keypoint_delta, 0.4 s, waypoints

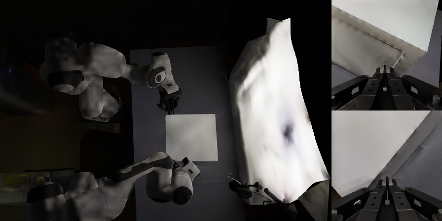R 53 1271 19, -1 94 34, 65 26 -72, 1. L 22 1309 290, 18 70 -69, -88 -20 -43, 1. Camera 1499, 0 97 23, 100 0 0

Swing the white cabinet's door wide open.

R499499502503501497497499503 L492471490500504503492502499
